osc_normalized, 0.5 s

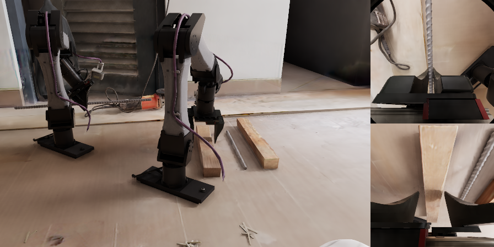R 265 -174 34, 17 15 -97, 58 -81 -3, 73. L 180 321 90, 33 -43 -84, -78 -62 0, 10. Camera -591 -637 464, 79 50 -36, 53 -85 0

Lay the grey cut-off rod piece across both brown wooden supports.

[0.087, -0.212, 0.220, 0.038, -0.044, 0.002, -0.70, 0.000, 0.000, 0.000, 0.000, 0.000, 0.000, 1.00]
